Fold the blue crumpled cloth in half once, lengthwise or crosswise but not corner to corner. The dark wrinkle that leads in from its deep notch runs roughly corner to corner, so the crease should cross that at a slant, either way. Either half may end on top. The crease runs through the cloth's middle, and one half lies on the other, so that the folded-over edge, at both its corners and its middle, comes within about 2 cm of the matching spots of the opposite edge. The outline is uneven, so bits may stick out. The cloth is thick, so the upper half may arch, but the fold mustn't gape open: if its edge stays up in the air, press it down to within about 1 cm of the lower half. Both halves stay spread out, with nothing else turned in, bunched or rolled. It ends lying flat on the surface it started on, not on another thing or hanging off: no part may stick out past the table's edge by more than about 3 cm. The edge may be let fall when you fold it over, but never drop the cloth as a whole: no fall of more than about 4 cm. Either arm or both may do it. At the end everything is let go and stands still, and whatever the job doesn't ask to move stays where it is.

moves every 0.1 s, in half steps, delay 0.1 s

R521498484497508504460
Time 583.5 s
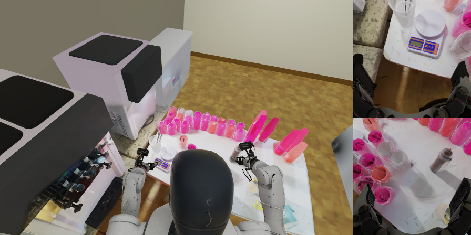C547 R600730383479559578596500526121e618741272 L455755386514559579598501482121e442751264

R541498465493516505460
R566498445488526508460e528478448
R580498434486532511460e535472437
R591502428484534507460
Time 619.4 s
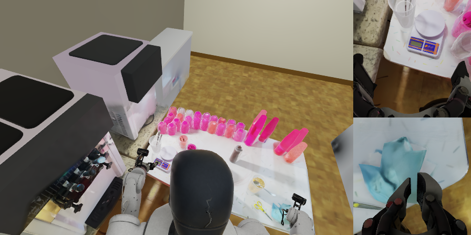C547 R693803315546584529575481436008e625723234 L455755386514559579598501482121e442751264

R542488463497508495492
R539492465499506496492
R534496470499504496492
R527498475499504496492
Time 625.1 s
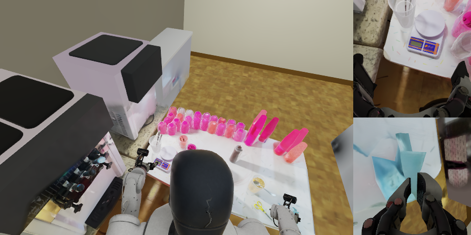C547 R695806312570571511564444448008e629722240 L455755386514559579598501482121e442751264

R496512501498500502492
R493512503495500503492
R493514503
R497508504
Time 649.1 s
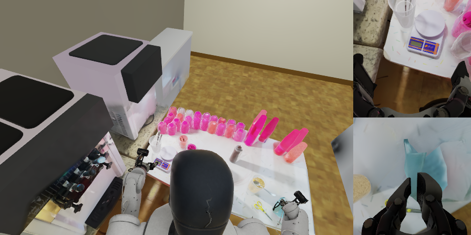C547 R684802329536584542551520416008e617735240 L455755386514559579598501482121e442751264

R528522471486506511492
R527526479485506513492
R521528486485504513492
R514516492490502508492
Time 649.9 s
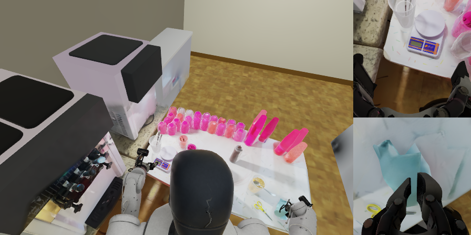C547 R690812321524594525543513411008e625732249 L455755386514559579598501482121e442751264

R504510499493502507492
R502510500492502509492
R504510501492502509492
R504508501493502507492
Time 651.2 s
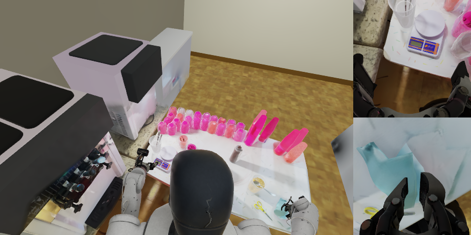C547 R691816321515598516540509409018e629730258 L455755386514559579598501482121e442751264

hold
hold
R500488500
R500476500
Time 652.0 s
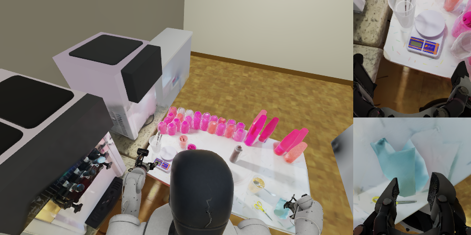C547 R690805321514598516539509409053e631727253 L455755386514559579598501482121e442751264

R467414481498498498525
R477416483500498498511
R492450490
R499484496e504486489
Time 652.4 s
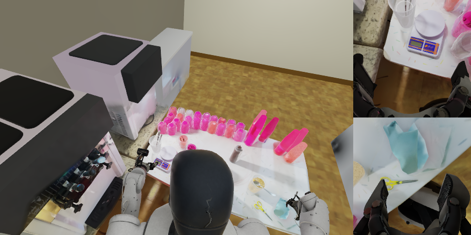C547 R684789319515598516540509409083e631722244 L455755386514559579598501482121e442751264

R501502496e505490497
hold
hold
hold
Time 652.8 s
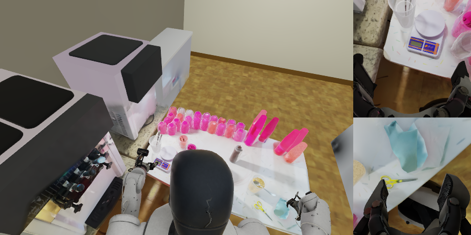C547 R684788318515598516540509409083e632720243 L455755386514559579598501482121e442751264

hold
hold
hold
hold
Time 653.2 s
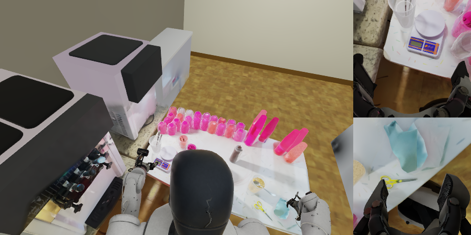C547 R684788318515598516540509409083e632720243 L455755386514559579598501482121e442751264

hold
hold
hold
hold
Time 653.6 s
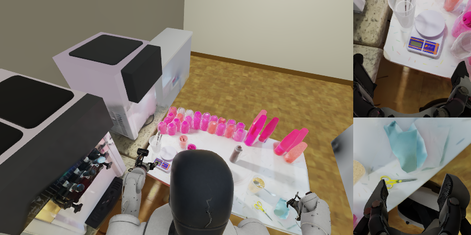C547 R684788318515598516540509409083e632720243 L455755386514559579598501482121e442751264

hold
hold
hold
hold
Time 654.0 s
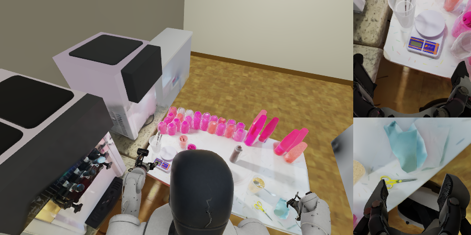C547 R684788318515598516540509409083e632720243 L455755386514559579598501482121e442751264

done
